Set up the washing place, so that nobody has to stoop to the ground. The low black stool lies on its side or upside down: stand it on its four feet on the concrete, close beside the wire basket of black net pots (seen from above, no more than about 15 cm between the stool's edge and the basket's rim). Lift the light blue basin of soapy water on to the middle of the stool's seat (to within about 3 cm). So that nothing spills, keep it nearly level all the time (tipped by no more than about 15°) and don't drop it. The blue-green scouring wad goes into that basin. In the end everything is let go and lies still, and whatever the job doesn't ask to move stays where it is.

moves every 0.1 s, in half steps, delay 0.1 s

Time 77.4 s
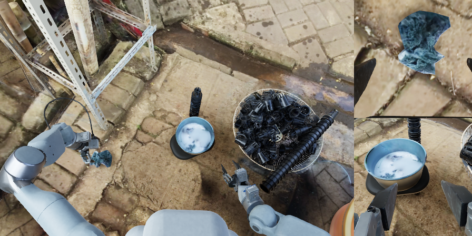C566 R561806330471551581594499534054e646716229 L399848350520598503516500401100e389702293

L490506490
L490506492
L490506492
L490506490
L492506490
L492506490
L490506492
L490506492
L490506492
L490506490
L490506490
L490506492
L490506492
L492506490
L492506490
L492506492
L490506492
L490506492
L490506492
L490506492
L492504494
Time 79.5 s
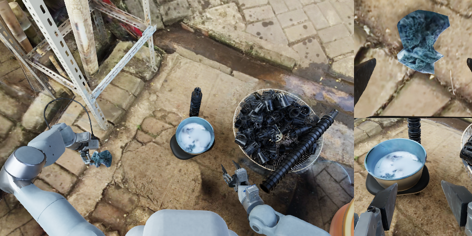C566 R561806330471551581594499534054e646716229 L399848350520598503515500401100e389702293

L494502496
L496502498
hold
hold
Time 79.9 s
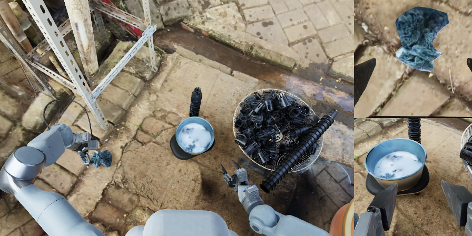C566 R561806330471551581594499534054e646716229 L398849349520598503516500401100e389702293

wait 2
L500510500500502504500
L500520500498502508500
L502546498497502516500
L500564498497502522500
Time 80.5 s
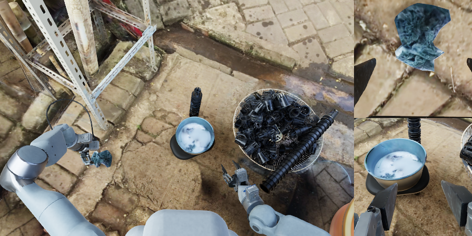C566 R561806330471551581594499534054e646716229 L397852349515599502515500401100e391704295

L504574492495502522500
L500570494497502518500
L498546496498500510500e521540511
L496538498498500506500
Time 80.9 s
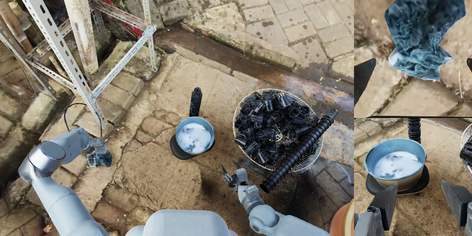C566 R561806330471551581594499534054e646716229 L398865348501600500513500401100e399712301

L498536504
L504538500
L500530500
L500524502
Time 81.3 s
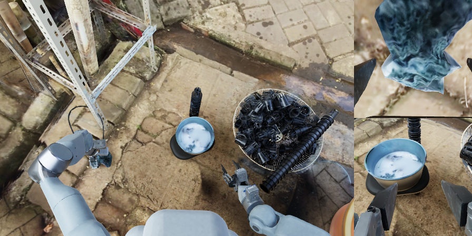C566 R561806330471551581594499534054e646716229 L397871348499600499513499401100e402718302

L502518504
L502516502
L502516502
L502510502
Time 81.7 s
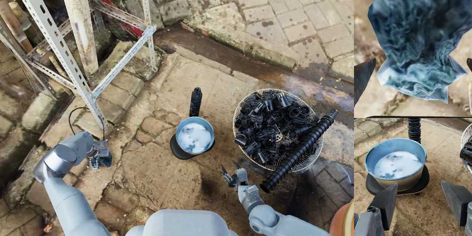C566 R561806330471551581594499534054e646716229 L397876348499600499513500401100e404723302

L504510502
L504512502
L506510500
L504504502
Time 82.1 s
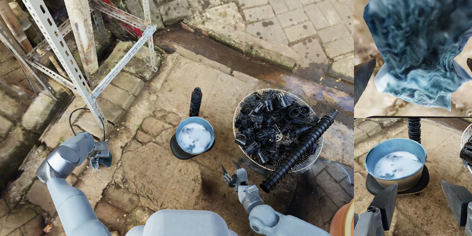C566 R561806330471551581594499534054e646716229 L397878348499600500513500401100e406725302

hold
L504500502
L506500500
L506500500
